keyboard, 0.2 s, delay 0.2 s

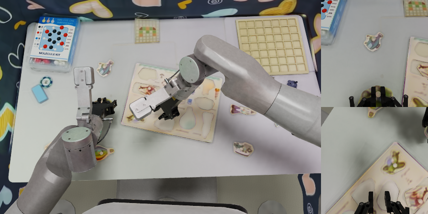R -11 778 208, -38 91 -19, -54 -5 84, 21. L -185 770 238, -2 75 66, 100 -2 6, 8. Camera 839, -1 96 28, 100 1 0

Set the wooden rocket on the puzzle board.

R> d16 r2 w2 i1 q5 l1 L> d29 r1 w2 i1 e1 x8
